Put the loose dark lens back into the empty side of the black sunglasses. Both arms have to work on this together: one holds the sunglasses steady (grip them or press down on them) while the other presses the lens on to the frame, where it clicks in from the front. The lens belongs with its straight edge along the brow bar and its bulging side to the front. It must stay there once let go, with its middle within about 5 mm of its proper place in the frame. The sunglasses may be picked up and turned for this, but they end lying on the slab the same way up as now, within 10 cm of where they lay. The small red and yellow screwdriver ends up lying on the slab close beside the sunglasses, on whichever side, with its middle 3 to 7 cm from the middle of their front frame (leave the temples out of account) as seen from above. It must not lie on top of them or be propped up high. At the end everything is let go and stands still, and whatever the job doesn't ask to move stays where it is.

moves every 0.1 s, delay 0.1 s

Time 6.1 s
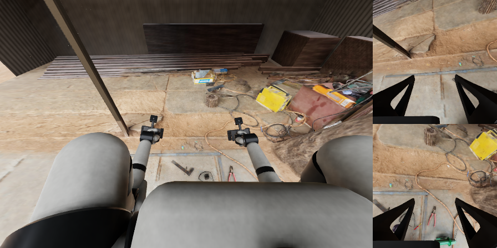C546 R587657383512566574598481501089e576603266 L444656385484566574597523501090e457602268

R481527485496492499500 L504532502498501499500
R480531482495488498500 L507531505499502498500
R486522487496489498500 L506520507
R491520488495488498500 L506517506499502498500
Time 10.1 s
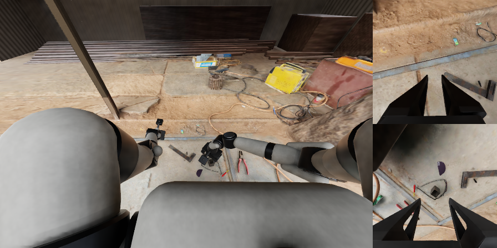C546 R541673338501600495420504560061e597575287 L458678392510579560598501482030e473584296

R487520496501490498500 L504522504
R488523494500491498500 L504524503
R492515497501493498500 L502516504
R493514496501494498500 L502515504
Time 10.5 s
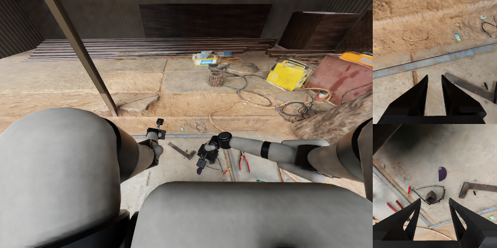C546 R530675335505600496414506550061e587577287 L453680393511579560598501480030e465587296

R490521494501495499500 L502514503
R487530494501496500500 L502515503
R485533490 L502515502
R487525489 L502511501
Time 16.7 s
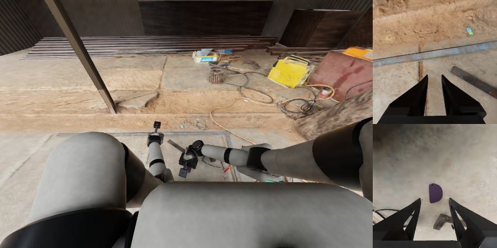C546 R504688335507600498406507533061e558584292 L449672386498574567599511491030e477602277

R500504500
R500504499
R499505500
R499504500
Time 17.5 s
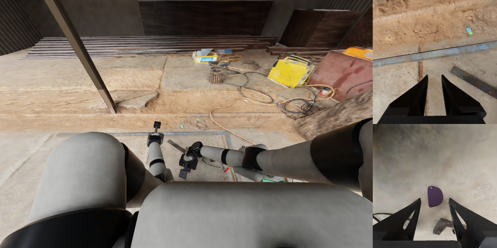C546 R504692335507600498406507533061e555585292 L449672386498574567599511491030e477602277

R499504500
R500500500
R500500500
hold
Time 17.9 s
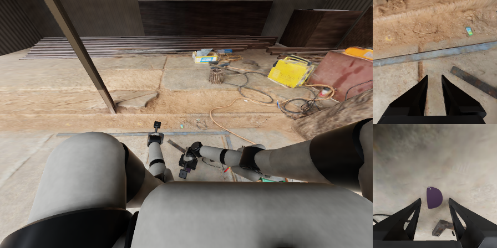C546 R503692335506600498406507532061e554585292 L449672386498574567599511491030e477602277

hold
R502501500500500499463
R502501500500500499463
R502501500500500500477
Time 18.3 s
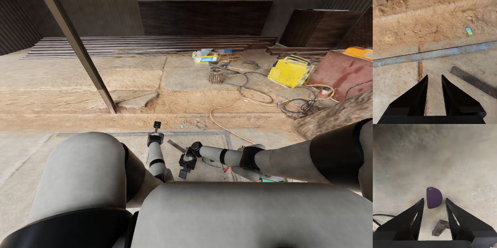C546 R504693334507600497406507533032e553585292 L449672386498574567599511491030e477602277

R501500500500500500493
R501500501500500500493
R501500501500500500493
hold
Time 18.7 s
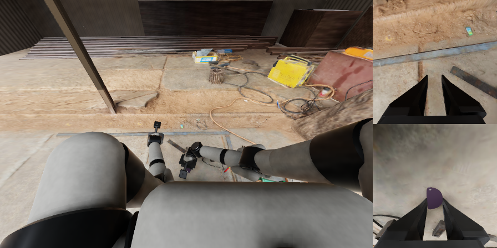C546 R504693334507600497406507533032e553585292 L449672386498574567599511491030e477602277

hold
R501494500
R501487500
R501476500
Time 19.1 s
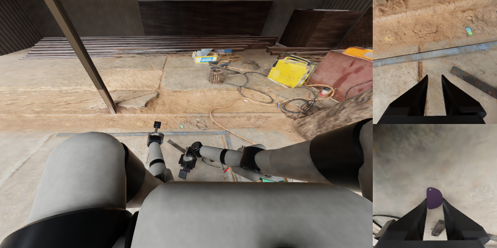C546 R502691333505600497405505532032e556584292 L449672386498574567599511491030e477602277

R507468505
R509479506
R509493505
R508501501
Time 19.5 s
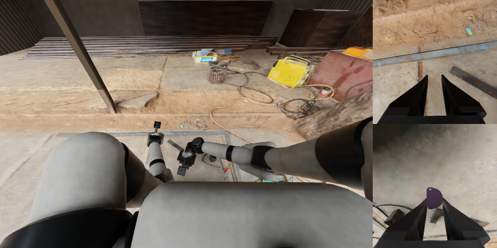C546 R502682335505600498405505532032e562583292 L449672386498574567599511491030e477602277

R506501499
R504501499
R505501499
R504500499
R504500499
R505501499
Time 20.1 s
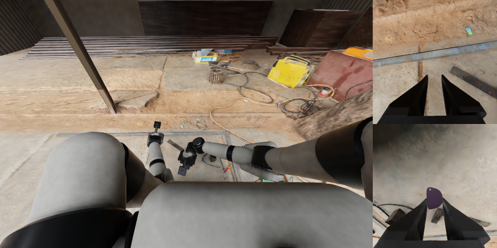C546 R503682335505600498405506532032e562583292 L449672386498574567599511491030e477602277

R504500500
R504500500
R504500499
R503500500
R504500500
R503500500
R503500499
R503500500
R503500500
R503500500
R503500500
R503500500
R503500500
R502500499
R502500499
hold
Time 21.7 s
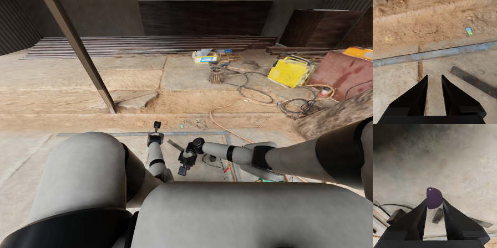C546 R503683335506600497406507532032e562583292 L449672386498574567599511491030e477602277

hold
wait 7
R504489500 L505498499
R508478500 L509497499
R518476503501502501490 L523495495498504502500
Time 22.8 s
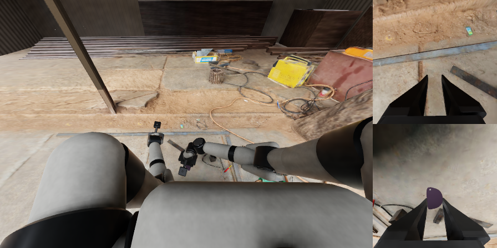C546 R504679333505600496405506532032e567581292 L450672386498574567599511491030e478603275

R527480505502503501490 L533494491496507504500
R533484502501503501490 L538495489495508503500
R522492501 L522499491496505501500
R520492503502505503490 L520499490496505502500
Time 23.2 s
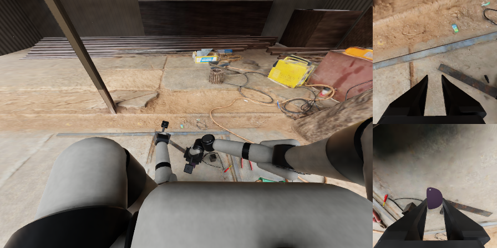C546 R514672334504600497407505535032e578577290 L463670382501578563597514481030e481605271

R521490502502508507490 L525497487494508505500
R527489501502509508490 L536497486494511505500
R534492503502509507490 L532499484493510505500
R532490505503509508490 L529500483493509506500
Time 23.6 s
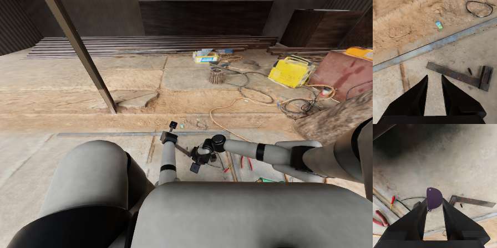C546 R522669333493600499411494545032e589574286 L476669377503583556593518468030e481606268

R529490504503509508490 L530500484493510505500
R530492503503510508490 L531499484493510505500
R530494501503510508490 L529499484493510506500
R530494500502509508490 L530498486494510505500
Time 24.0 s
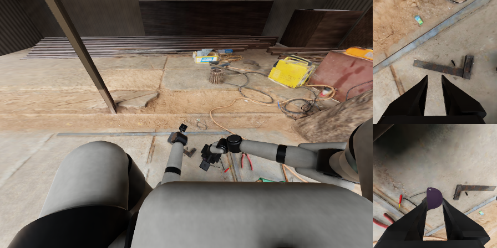C546 R533665333482598505419482555032e599568280 L489670370504589546586521453030e480606266

R530494501502509508490 L530499486495508504500
R530493502503509509490 L529499487496507504500
R530494500502509509490 L531501485496506504500e500497503
R519497498501505505490 L519501491498504502500
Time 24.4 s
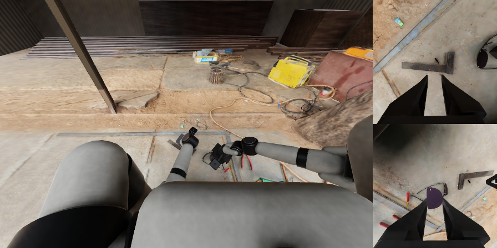C546 R544662334472595511430472565032e607564275 L503670363504592539580521443030e481606265

R518497499502505505490 L518500494
R519494501503507509490 L522501491
R528494500502509509490 L533503485
R524498500501506505490 L526504487
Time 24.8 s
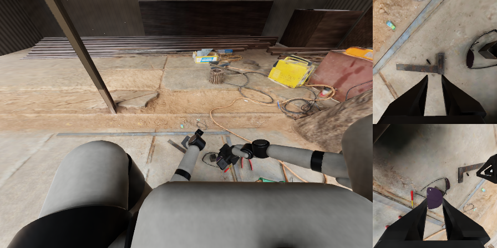C546 R552660334464592517439464571032e610560271 L511670359503592540578523442030e483606265

R510500499e503497497 L508502495e502499500
Re500500500 L498500500e495499504
R507496501501502505490 L512502494
R507496502501502504490e503497496 L511501496e504498501
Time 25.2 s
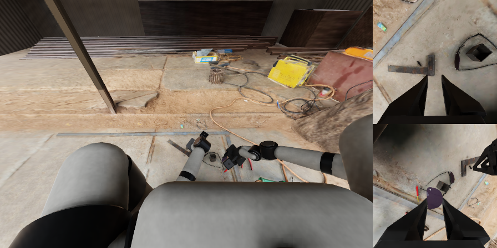C546 R555660333461590518443461572032e612558269 L515671357503592540579523443030e485606264

R508499501e502498497 L508501497e499498503
R514498500502503503490 L514503494
R512498500502503504490e503496496 L513502495e504498502
R509500500e502497498 L509500498e500498504
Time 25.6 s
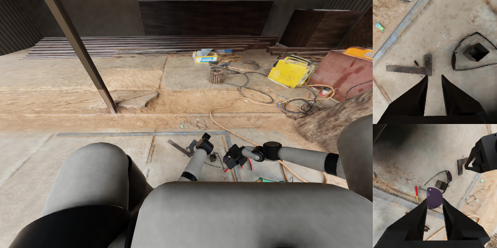C546 R560660333460589521447459574032e613558267 L520673354503592539579522442030e486606264

Re500500500 Le495498505
R506496501501502504490 L509501497
R510496501501503504490 L513502495
R510499501e502498497 L510502495e504498501
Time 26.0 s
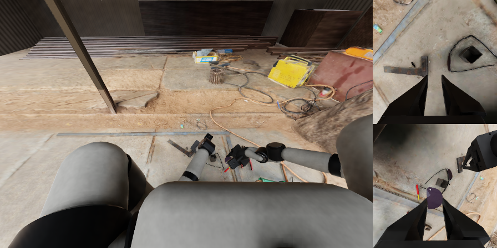C546 R562659333458588522450457575032e614557267 L522674353503592539579523442030e486605265

R505499501e501499499 L505499499e498498504
R503498501 L507504499
R502498501e500499500 L506503501e502498504
R505498501 L509506497
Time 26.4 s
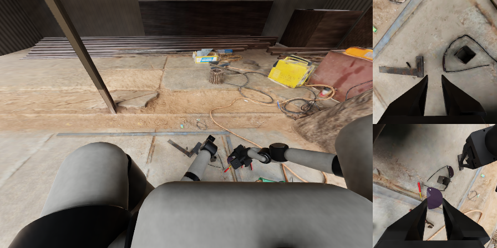C546 R564660333458588522450458576032e614556266 L525676351503592538579522442030e487605265

R504498502e501499499 L507502500e502498503
R505497502501500502490 L509503500
R503497502e500499500 L505502500e501498504
R504499500 L507502500
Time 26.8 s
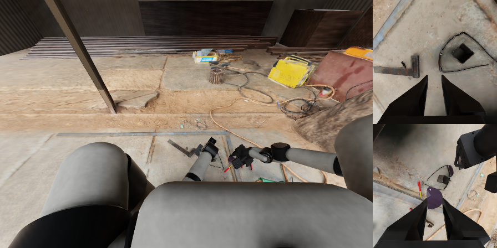C546 R566659333458588523451457576032e615556266 L527678349503592538579521442030e488605265

R504499501 L507502501
R504498501 L508504500
R503498501e501499499 L505501501e502498504
R502498501 L505501501
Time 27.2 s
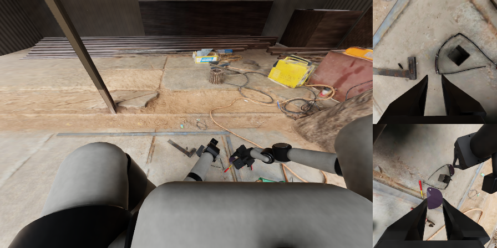C546 R567659333458588522451457576032e615555266 L530679349503592539579522442030e489604266

R502498502501501501490 L504503500
R502498501 L506503500
R502498501e500499500 L505499502e502498503
R502498502 L505499502
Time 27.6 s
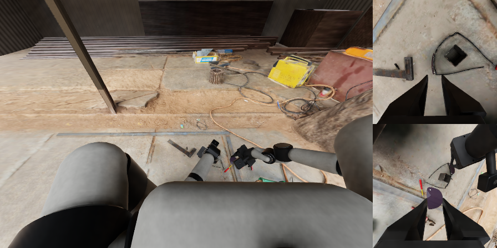C546 R568659333458588523452457576032e615555265 L531680348503592539579522442030e490604266

R501498502 L502501501
R501498501 L501500502
R501498501 L502497504
R500498502 L502497503
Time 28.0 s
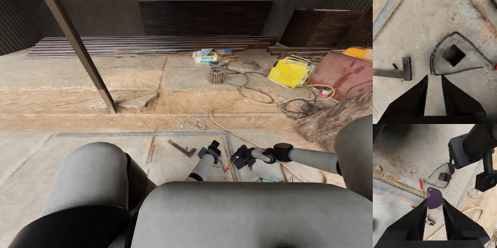C546 R569659333458588523452457576032e615555265 L531681348503592538578522442030e490604266

R499498502 L501498503
R499498501 L500498503
R500498501 L501498503
R500498501 L501498503
R499498502 L501498503
R499498502 L501497503
R499498502 L501497503
R499498501 L500498503
R499498501 L500498503
L501498502
L501498502
L500498502
L500498502
L500498502
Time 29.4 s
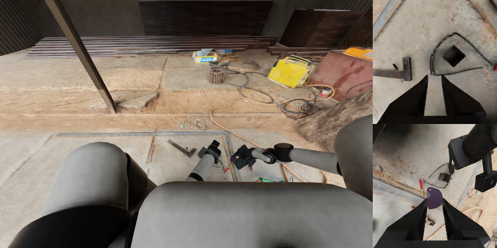C546 R568659333457587523452456576032e615555265 L532681348503592539578522442030e490604267

L500498502
L500498502
L500499502
hold
L500498502
L501499501
hold
L500500503
L500500506
L499505510499499500500
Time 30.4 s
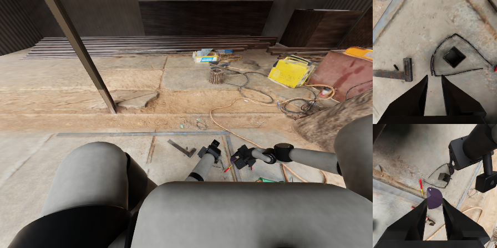C546 R568659333457587523452456576032e615555265 L531681349503592539578522442030e490603268

L499510513
L501510512
L501508510
L501507508
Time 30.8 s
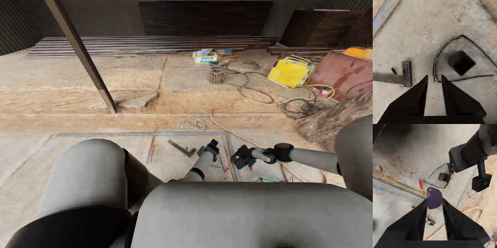C546 R568659333457587523452456576032e615555265 L531686353503593538579521442030e492601273

L500503505
L501502504
L501504504
L500506504
